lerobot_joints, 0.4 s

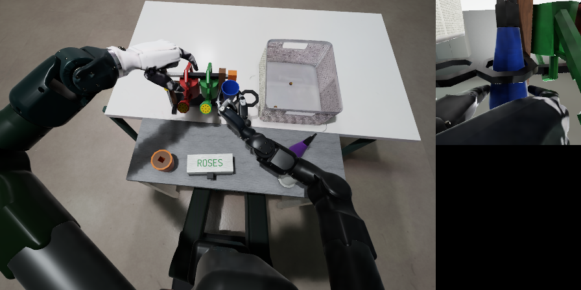R joints -58 -15 66 18 -138 13 8, 574 75 183, 99 12 10, -12 99 5, 52, tips -15 73 175, -17 143 183, -23 96 122, -42 99 120, -60 102 115. L joints -82 69 -61 -2 -23 5 -28, 485 179 335, 4 -51 -86, 84 -44 30, 53, tips -4 88 170, -7 157 180, 4 105 117, 24 109 118, 42 111 116. Camera 171 60 717, 36 6 -93, 13 -99 -1
{"right_j1.pos": -58.0, "right_j2.pos": -14.5, "right_j3.pos": 66.5, "right_j4.pos": 17.7, "right_j5.pos": -137.5, "right_j6.pos": 12.9, "right_j7.pos": 7.7, "right_grip.pos": 54, "right_thumb_x.pos": -15.0, "right_thumb_y.pos": 73.0, "right_thumb_z.pos": 174.9, "right_index_x.pos": -16.5, "right_index_y.pos": 142.6, "right_index_z.pos": 183.4, "right_middle_x.pos": -23.2, "right_middle_y.pos": 95.9, "right_middle_z.pos": 121.9, "right_ring_x.pos": -42.4, "right_ring_y.pos": 99.3, "right_ring_z.pos": 119.7, "right_little_x.pos": -60.4, "right_little_y.pos": 101.7, "right_little_z.pos": 115.0, "left_j1.pos": -82.4, "left_j2.pos": 68.9, "left_j3.pos": -60.6, "left_j4.pos": -1.8, "left_j5.pos": -23.3, "left_j6.pos": 5.5, "left_j7.pos": -27.7, "left_grip.pos": 56, "left_thumb_x.pos": -4.1, "left_thumb_y.pos": 88.0, "left_thumb_z.pos": 170.3, "left_index_x.pos": -6.7, "left_index_y.pos": 156.7, "left_index_z.pos": 180.1, "left_middle_x.pos": 4.4, "left_middle_y.pos": 104.6, "left_middle_z.pos": 116.5, "left_ring_x.pos": 24.0, "left_ring_y.pos": 109.0, "left_ring_z.pos": 117.6, "left_little_x.pos": 42.0, "left_little_y.pos": 111.2, "left_little_z.pos": 116.1}

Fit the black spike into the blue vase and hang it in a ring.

{"right_j1.pos": -56.6, "right_j2.pos": -14.1, "right_j3.pos": 65.3, "right_j4.pos": 18.2, "right_j5.pos": -138.3, "right_j6.pos": 12.5, "right_j7.pos": 6.6, "right_grip.pos": 0, "right_thumb_x.pos": -14.9, "right_thumb_y.pos": 72.5, "right_thumb_z.pos": 175.0, "right_index_x.pos": -16.6, "right_index_y.pos": 142.0, "right_index_z.pos": 183.4, "right_middle_x.pos": -23.2, "right_middle_y.pos": 95.9, "right_middle_z.pos": 121.9, "right_ring_x.pos": -42.4, "right_ring_y.pos": 99.3, "right_ring_z.pos": 119.7, "right_little_x.pos": -60.4, "right_little_y.pos": 101.7, "right_little_z.pos": 115.0, "left_j1.pos": -82.4, "left_j2.pos": 68.9, "left_j3.pos": -60.6, "left_j4.pos": -1.8, "left_j5.pos": -23.3, "left_j6.pos": 5.5, "left_j7.pos": -27.7, "left_grip.pos": 61, "left_thumb_x.pos": -4.1, "left_thumb_y.pos": 88.2, "left_thumb_z.pos": 170.3, "left_index_x.pos": -6.6, "left_index_y.pos": 156.1, "left_index_z.pos": 180.1, "left_middle_x.pos": 4.4, "left_middle_y.pos": 104.6, "left_middle_z.pos": 116.5, "left_ring_x.pos": 24.0, "left_ring_y.pos": 109.0, "left_ring_z.pos": 117.6, "left_little_x.pos": 42.0, "left_little_y.pos": 111.2, "left_little_z.pos": 116.1}
